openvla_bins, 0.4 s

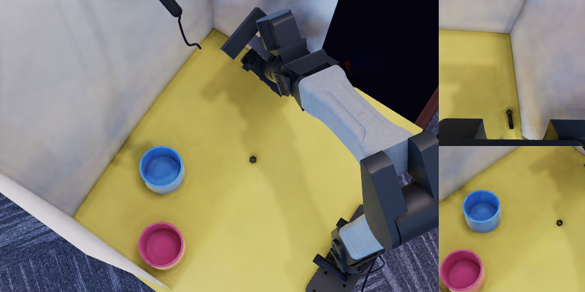R 118 -136 1060, -18 -25 95, 65 -76 -8, 22. Camera 1045, 0 -29 -96

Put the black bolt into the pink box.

130 129 147 132 124 133 76
